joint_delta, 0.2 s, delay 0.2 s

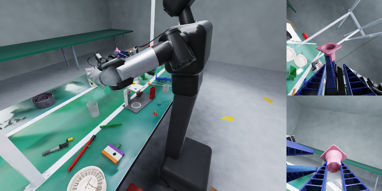R joints -59 -39 85 -105 67 77 8, 494 -6 368, 85 33 42, 22 -93 30, 27. L joints -58 51 -65 -64 20 -65 -23, 477 35 366, 22 -93 30, -53 14 84, 40. Camera -163 769 644, 41 -72 -56, -87 -50 0

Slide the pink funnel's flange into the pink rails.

R499508506508528506511473 L500500500500500500500499
